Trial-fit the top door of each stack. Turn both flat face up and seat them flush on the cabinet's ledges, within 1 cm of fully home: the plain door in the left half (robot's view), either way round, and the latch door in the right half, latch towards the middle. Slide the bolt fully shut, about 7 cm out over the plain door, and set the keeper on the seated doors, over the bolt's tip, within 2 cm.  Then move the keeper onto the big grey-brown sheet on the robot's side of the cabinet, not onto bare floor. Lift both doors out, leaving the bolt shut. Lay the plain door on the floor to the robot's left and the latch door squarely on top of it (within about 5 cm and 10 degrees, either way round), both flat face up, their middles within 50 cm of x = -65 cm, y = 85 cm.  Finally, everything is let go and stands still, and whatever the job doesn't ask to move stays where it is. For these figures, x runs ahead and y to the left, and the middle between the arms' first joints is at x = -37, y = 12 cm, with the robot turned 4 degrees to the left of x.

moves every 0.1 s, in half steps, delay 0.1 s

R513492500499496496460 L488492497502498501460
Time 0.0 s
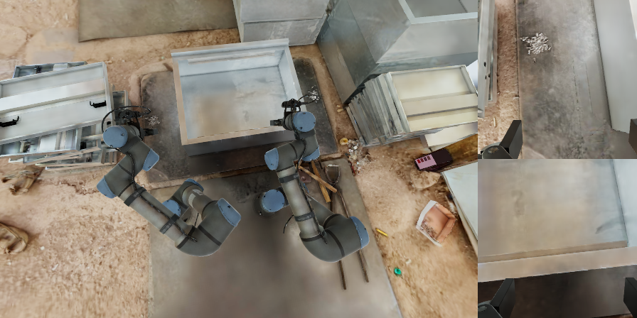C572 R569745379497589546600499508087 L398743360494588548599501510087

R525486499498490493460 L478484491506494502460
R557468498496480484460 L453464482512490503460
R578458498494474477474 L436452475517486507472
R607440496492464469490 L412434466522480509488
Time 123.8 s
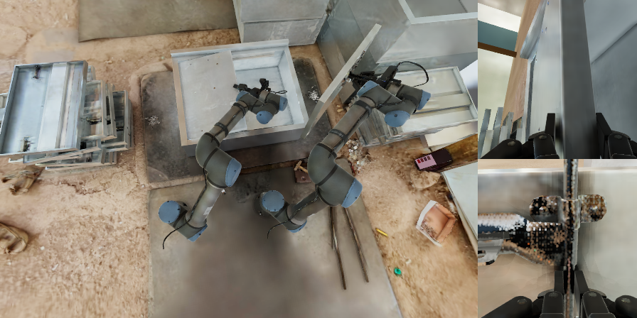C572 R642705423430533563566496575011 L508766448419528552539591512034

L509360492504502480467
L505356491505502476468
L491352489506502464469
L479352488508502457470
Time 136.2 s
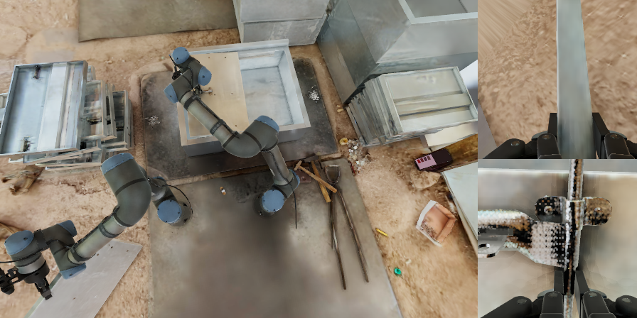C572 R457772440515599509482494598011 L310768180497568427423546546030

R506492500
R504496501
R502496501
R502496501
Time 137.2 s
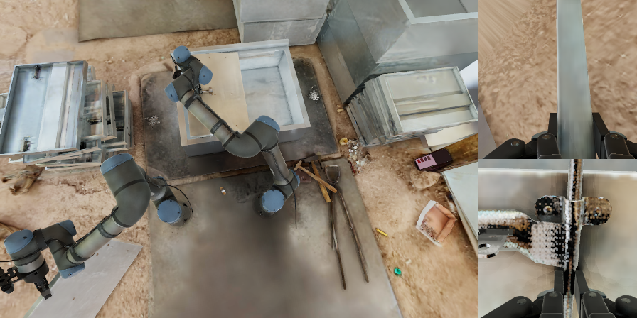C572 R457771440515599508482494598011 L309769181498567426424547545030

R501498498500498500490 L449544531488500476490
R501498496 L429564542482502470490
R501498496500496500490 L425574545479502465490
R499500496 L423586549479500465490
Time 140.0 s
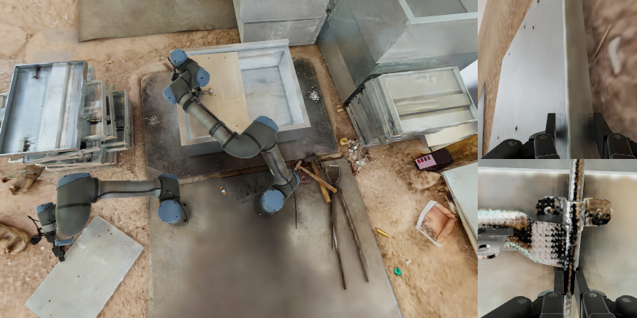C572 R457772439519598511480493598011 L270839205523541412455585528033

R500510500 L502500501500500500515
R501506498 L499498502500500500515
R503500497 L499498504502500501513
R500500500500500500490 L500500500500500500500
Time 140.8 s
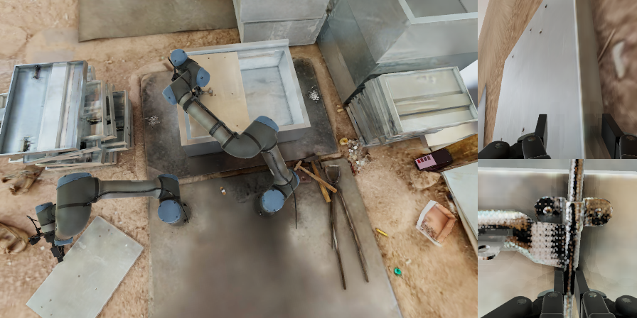C572 R457772439519598511480493598011 L270837204522540411454585527048

L502496499
L501496498
L501496498
L501496498
L501496498
L500494500
R501500498 L499494502
R501500496498502499490 L494492507
R500500494 L490490514
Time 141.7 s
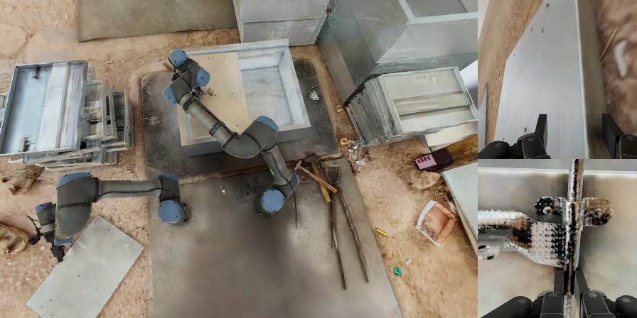C572 R458772439519598510480493598011 L270837205523540411454585527048

R499500496 L483488524
R499504498 L478486533
R498504499 L478468539
R498504499 L481450542
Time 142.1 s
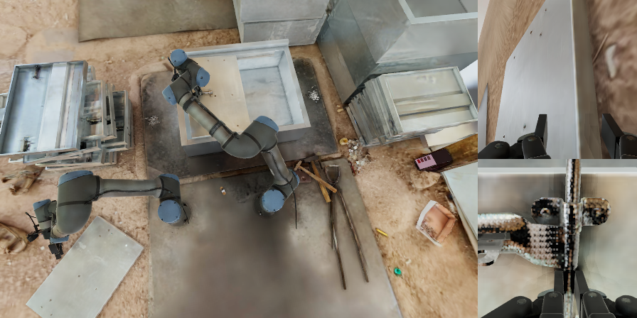C572 R458772438519598509481494598011 L267835209523540411455585527048

R498506501 L494414542
R498508501 L500390542
R498508501 L511366543503498505478
R499506502 L514358546506494508478
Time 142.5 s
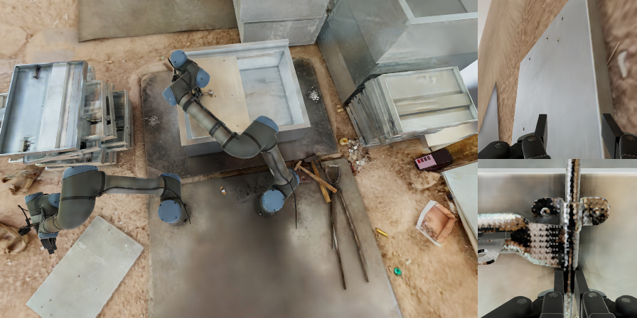C572 R457774438520598509481494598011 L266820217523540411454585527048

R499506502 L522354552514488517478
L527354558517484522493
L531356565523482529500
L532356568525480530500
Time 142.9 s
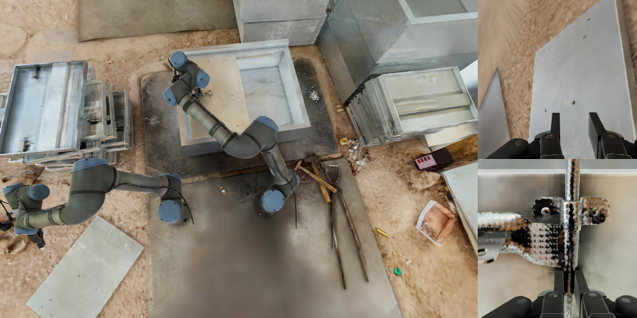C572 R457775438520598509481494598011 L270795227525550417444577530026

L532358568526478533500
L532358568526476533500
L532358568526476533500
L534356570526478533500
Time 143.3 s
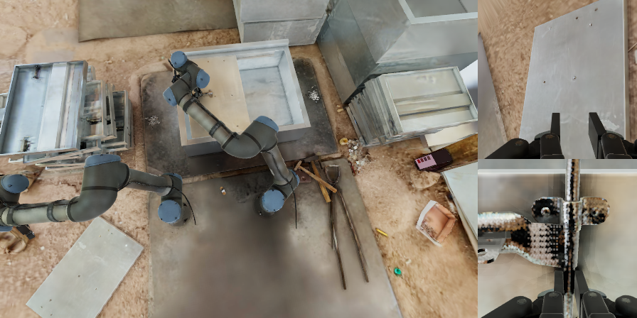C572 R457775438519598509481494598011 L276769240524568430426559532026

L536360571527478531500
L537364573527480531500
L542382583524484526500
L547396595523490521500
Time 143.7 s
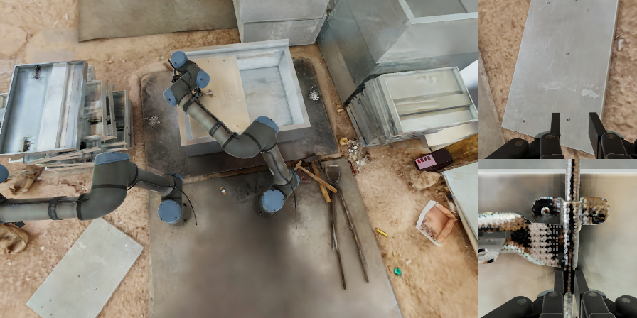C572 R457775438519598509481494598011 L282745253518582446412538529026

L556424614521498514500
L562442624522504511500
L569460635519510506500
L572462638520512504500
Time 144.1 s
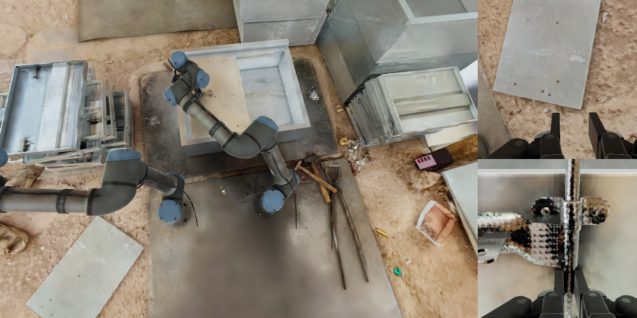C572 R457775438519598509481494598011 L292732274510590458409526532026

L572464640517512505500
L572464640517512505500
L572464640517512505500
L572464640520512504500
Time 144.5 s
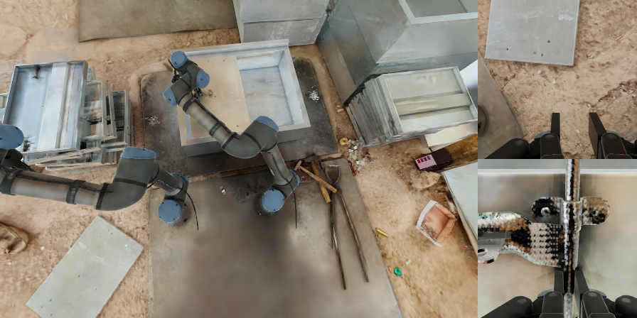C572 R457775438519598509481494598011 L304725300505595468411519542026

L572464640520512504500
L572464640519512506500
L572464640517512505500
L572464640519512506500
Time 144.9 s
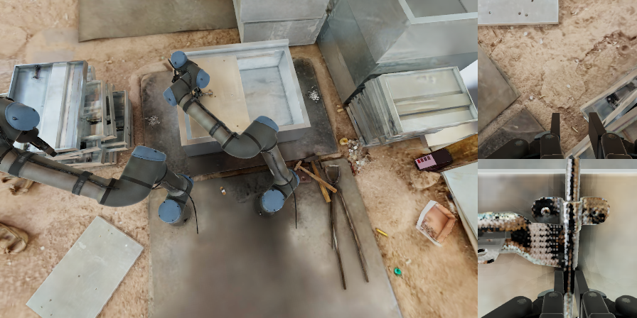C572 R457775439519598510481494598011 L317719326500598479414511550026

L566470625518510503500
L557474610516508503500
L540482578510506503500
L528486554506504502500
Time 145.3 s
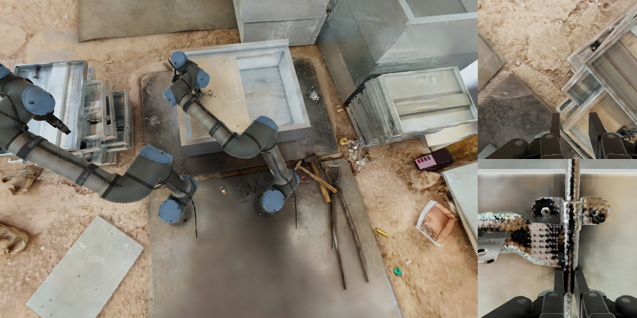C572 R457775439519598510481494598011 L329714348497599490417503556026

L512494522
L505496510
hold
hold
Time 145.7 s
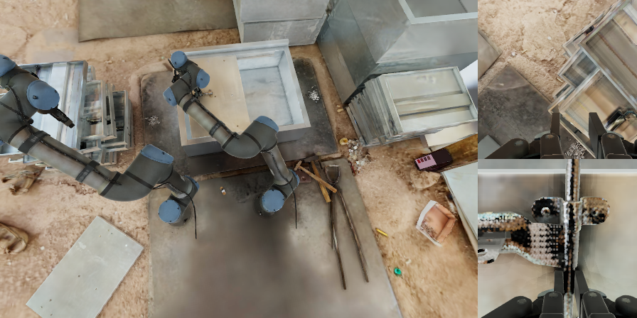C572 R457775439519598510481494598011 L331713353497600492418502557026

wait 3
R500502500
R500502500499500498524
R498504499499500498524
R498504499498500499524
R498510499500500500513
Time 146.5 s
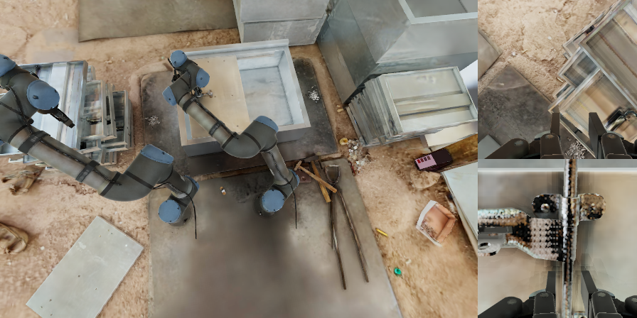C572 R457774439520598509481494598028 L331713353497600492418502557026

R500498500
R502482501
R501454498
R502440499
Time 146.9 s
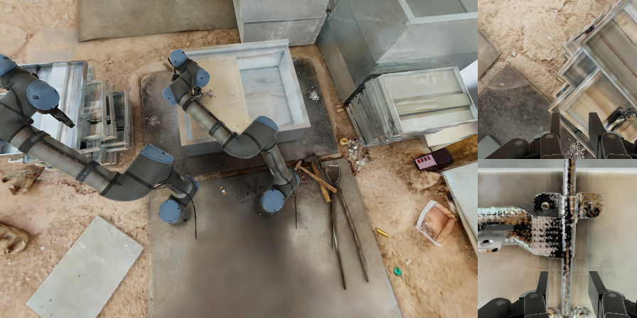C572 R457771439519598510481494598035 L331713353497600492418502557026

R521432493498504499500
R541432489498508499500
R581446478498514499500 L514502510502504499500
R606454471500518500500 L529506523502504499500
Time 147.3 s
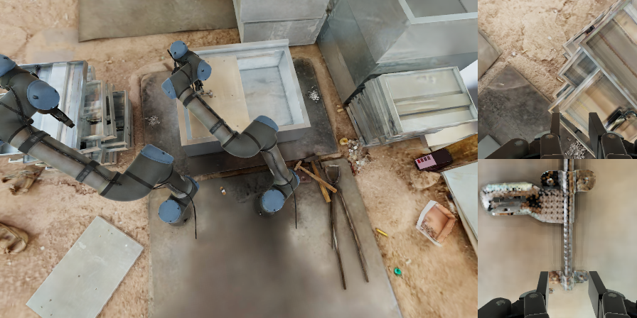C572 R462759437520598509484495599035 L331713353497600492418502557026

R634472462500520500500 L559512548505510497500
R640478462500522500500 L579516567507510496500
R647482459498522499500 L607518589510516495500
R645480459498524499500 L619522599510516493500
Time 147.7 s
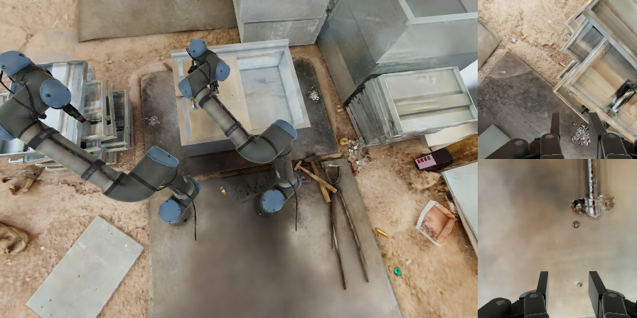C572 R486753431521598506497494600035 L343715362498600496422501562026

R645480459500524500500 L628524604510518493500
R647480459500524500500 L626524603510518493500
R647482459500522500500 L628522604510518493500
R647482459498522499500 L628522606510518493500
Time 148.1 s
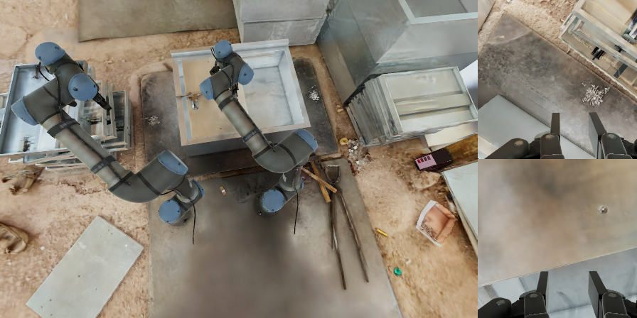C572 R513748423521598503512494599035 L366718380503600502429500571026

R645482459500524500500 L626526605510518493500
R645482459500524500500 L626526605510518493500
R645482459501524498500 L626526605510518493500
R647482459499522498500 L628526606510518493500
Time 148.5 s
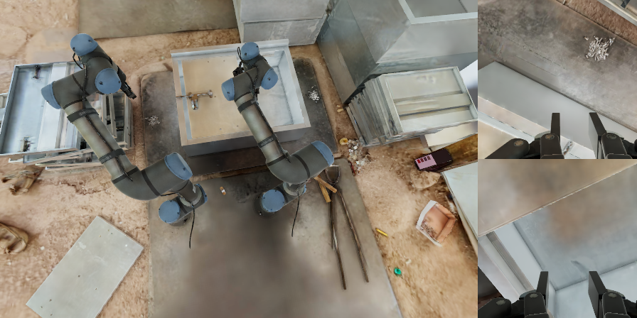C572 R540744416522598500526494596035 L389722399508599509438498579026

R647482459498522499500 L626528603510518493500
R647482459498522499500 L625532599509518492500
R647482459500524500500 L622546588508522494500
R647482459498524499500 L621558579506524495500
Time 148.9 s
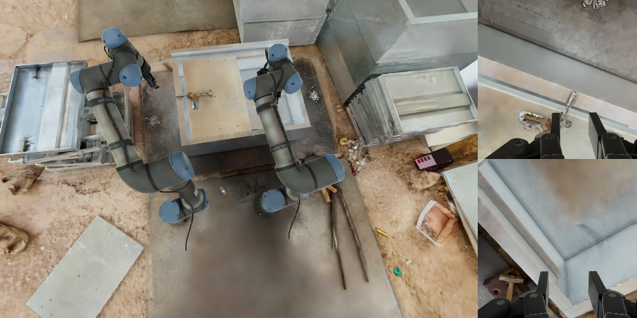C572 R567740408522598497540494592035 L412727418514598514448495585026

R648482458500522500500 L618578561502526499500
R647480459498522499500 L615590554501528498500
R647480459500522500500 L612598545500530500500
R647482461498524499500 L612600545500530500500
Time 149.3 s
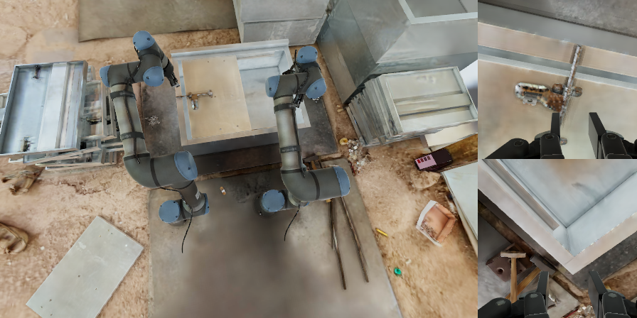C572 R594736401521598494553494585035 L433741429517598513463494593026

R647484459500522500500 L601590540500526500500
R647482461498522499500 L590582534498524499500
R647482461498522499500 L562558524498516499500
R647484461498524501500 L545544517498512499500
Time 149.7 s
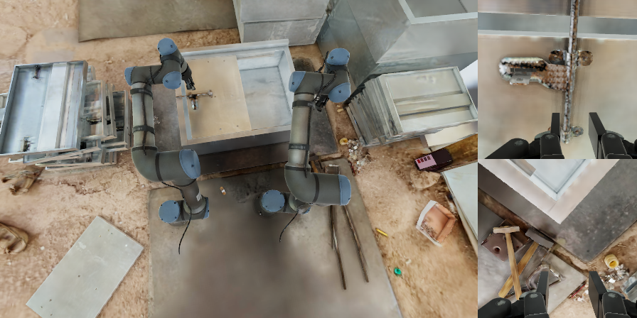C572 R621732393520597491564494576035 L451756436519598510478494597026

R631486465499522502500 L518520509
R617488469499518502500 L509512505
R581492480498512499500 L502504501
R558498486498508499500 L502504501
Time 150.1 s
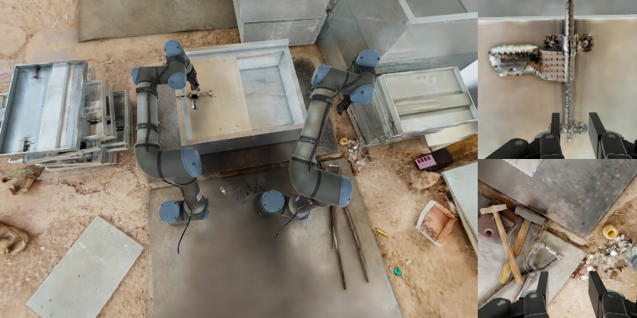C572 R644728387519598488574494567035 L455759437520598509482494598026

R524502495 L502504501
R513504500 L499504502
R501504502
R501506502
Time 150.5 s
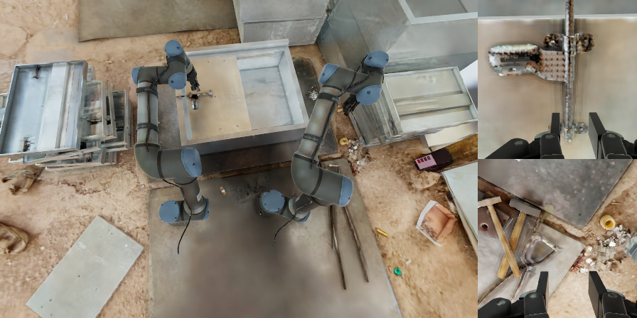C572 R649727385519597488576494565035 L455760437520598509482495598026

R499506502
R499506502
R499506502
R499506502
R499506502
R499504502
R499504502
R499504502
R499504502
R499504502
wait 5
L502508501
L502516501
L506536500
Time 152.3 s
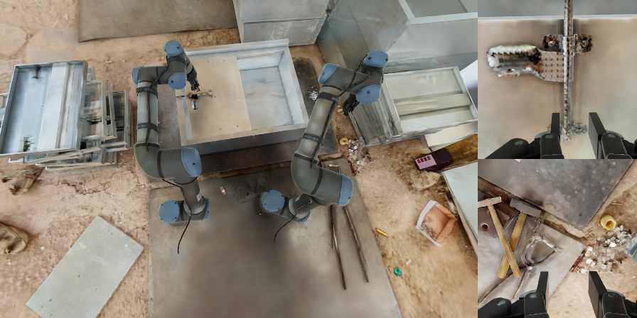C572 R649728386518597487576494565035 L455760438520598509482494598026

L509548498
L511556499
L509554498
L506542500
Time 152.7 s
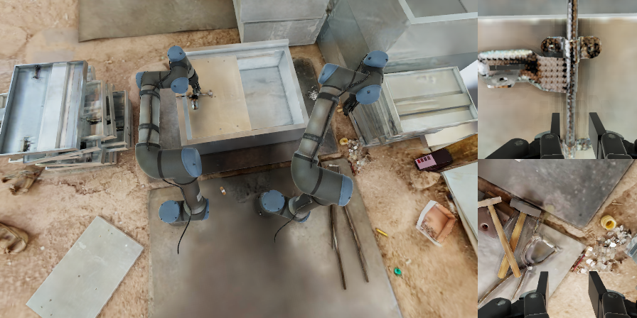C572 R649728386518597487576494565035 L456769438520598509482495598026

L506530500
L504514499
L502508499
hold
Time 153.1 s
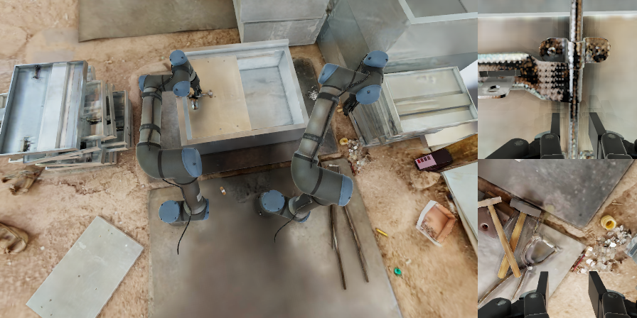C572 R649728386518597487576494565035 L457774438520598509482494598026

hold
L501504498
L501506498
L502506501
L502504501
L502504501
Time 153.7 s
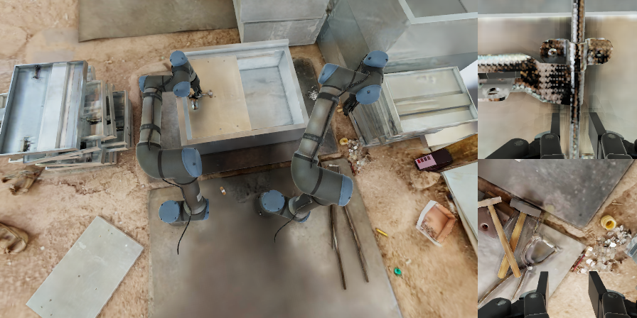C572 R649728386518597487576494565035 L457775438520598509482495598026

L502504501
L502506499
L502506499
L501506498
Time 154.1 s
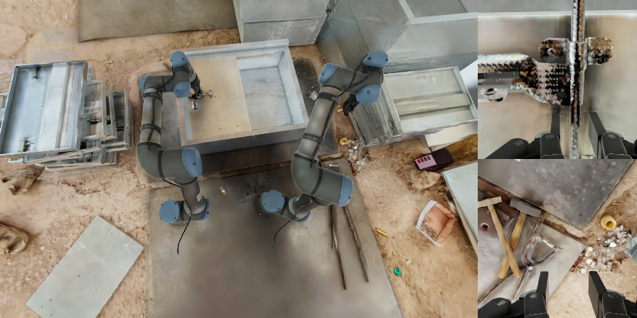C572 R649728386518597487576494565035 L457775438520598509482495598026

L502504501
L502506501
L502504501
L500504500
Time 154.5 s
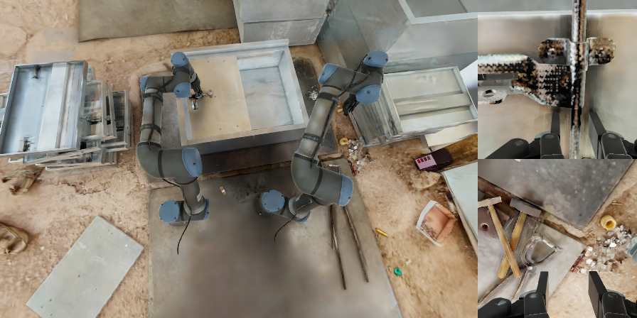C572 R649728386518597487576494565035 L458776438520598509482495598026

L502506501
L500500500
hold
L499498498
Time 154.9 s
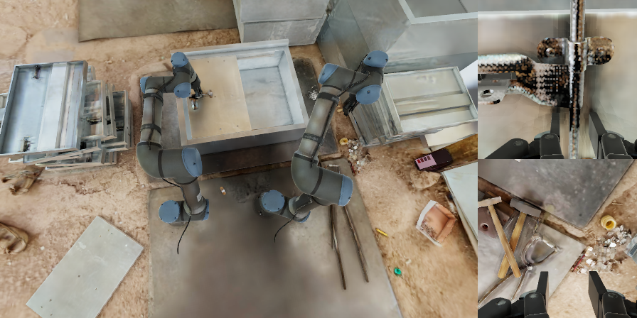C572 R649728386518597487576494565035 L458776438520598509482494598026

hold
L500496500
L500496500
L500496500500500500473
L498498499500500500473
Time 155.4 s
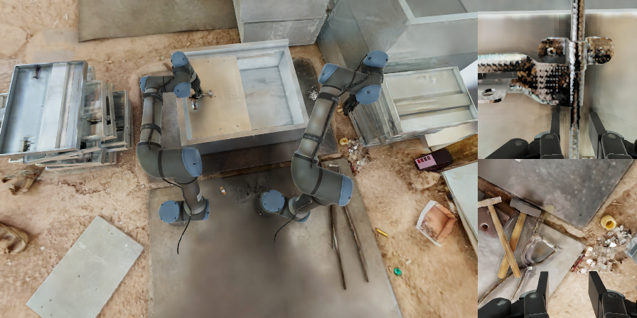C572 R649728386518597487576494565035 L458776438520598509482495598026

L500498500500500500474
L500498500500500500488
L500498500500500500488
L500498500500500500488
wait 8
L500492500501500504490
L500486500500500506490
